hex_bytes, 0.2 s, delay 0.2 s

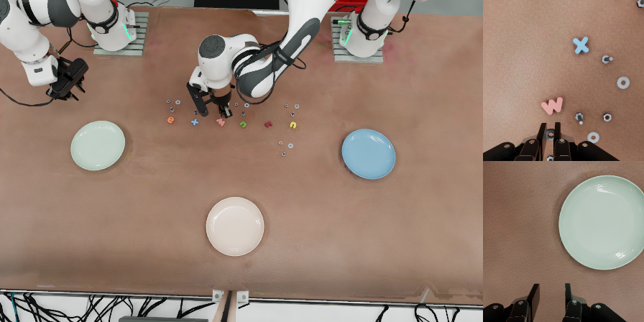R -545 859 520, 1 100 0, -49 0 -87, 32. L -60 959 505, 0 100 -1, -43 1 90, 13. Camera 1033, 1 95 31, 100 -1 0

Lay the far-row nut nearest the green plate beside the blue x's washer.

800800800800800800A428AA92B7FA800800800FF9
